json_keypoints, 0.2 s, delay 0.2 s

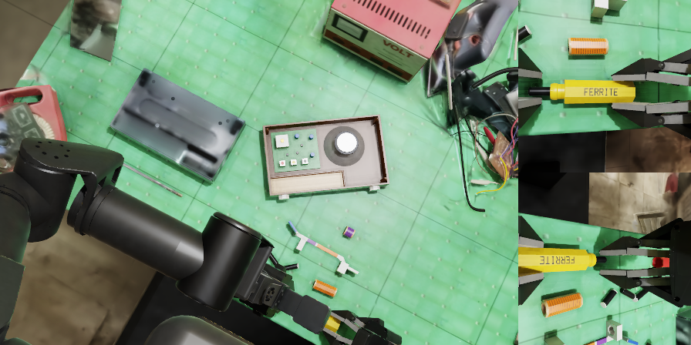R 167 -143 21, -1 71 -71, 100 1 0, 25. L 169 -33 25, 1 -37 -93, -100 -2 0, 20. Camera 202 35 1059, 14 8 -99, 48 -88 0
{"right": {"points": [168.8, -227.5, 105.7, 145.0, -142.9, 20.9, 189.9, -142.3, 20.8]}, "left": {"points": [167.8, 11.5, 136.2, 149.3, -33.4, 24.7, 188.9, -32.6, 24.8]}}

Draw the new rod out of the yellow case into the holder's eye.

{"right": {"points": [168.7, -227.5, 105.7, 157.4, -142.7, 20.9, 177.4, -142.5, 20.9]}, "left": {"points": [165.4, 9.5, 130.4, 156.1, -36.0, 19.3, 176.1, -35.8, 19.3]}}
